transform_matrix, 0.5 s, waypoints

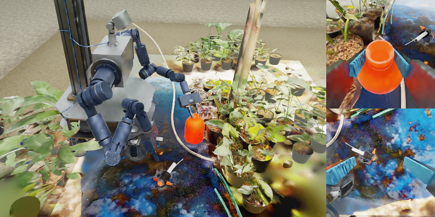R 313 -425 340, 31 3 -95, 1 -100 -2, 92. L 513 119 213, 39 -69 -61, -87 -50 1, 47. Camera 461 -1558 1410, -9 82 -56, 99 11 0
right matrix: 0.951 0.011 0.308 0.313 0.003 -1.000 0.027 -0.425 0.308 -0.025 -0.951 0.340; gripper: 0.092
left matrix: 0.309 -0.868 0.389 0.513 -0.529 -0.497 -0.688 0.119 0.790 0.007 -0.613 0.213; gripper: 0.047

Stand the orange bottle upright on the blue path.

right matrix: 0.952 0.010 0.306 0.312 0.002 -1.000 0.025 -0.425 0.306 -0.023 -0.952 0.340; gripper: 0.091
left matrix: 0.310 -0.868 0.389 0.513 -0.529 -0.497 -0.688 0.120 0.790 0.008 -0.613 0.232; gripper: 0.025
